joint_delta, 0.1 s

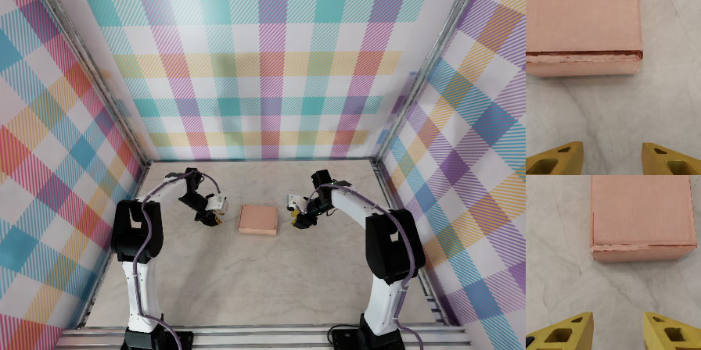R joints 13 112 79 -44 -36 -67, 374 -121 86, 4 60 -80, 100 -10 -2, 29. L joints -6 126 95 -60 37 91, 400 160 62, -9 -60 -80, -99 13 1, 35. Camera -56 -8 860, 64 0 -77, -1 -100 -1

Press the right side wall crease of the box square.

R500500500500500500501 L509495513471540508501
